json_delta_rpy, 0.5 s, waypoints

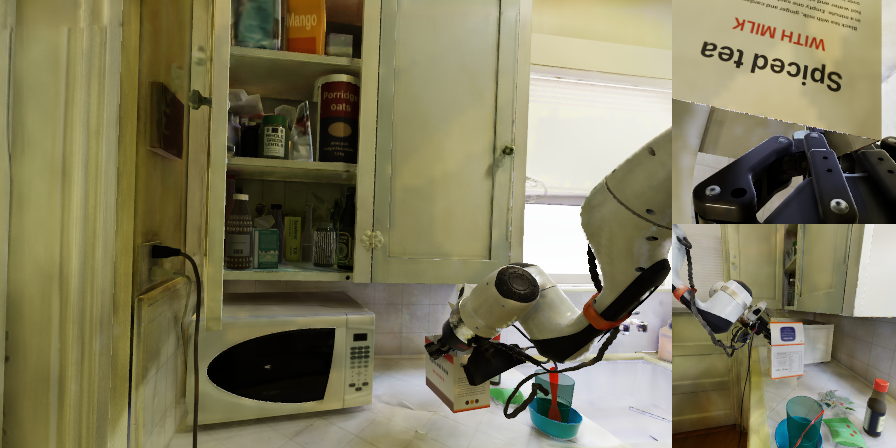R 605 -150 187, 69 -31 -66, 21 95 -23, 7. Camera 83 508 501, 84 -55 -1, -55 -84 5

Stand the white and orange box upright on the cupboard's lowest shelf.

{"arm": {"position": {"x": -2.3, "y": -2.1, "z": 1.5}, "rotation": {"roll": -1.0, "pitch": 0.3, "yaw": 0.0}}}
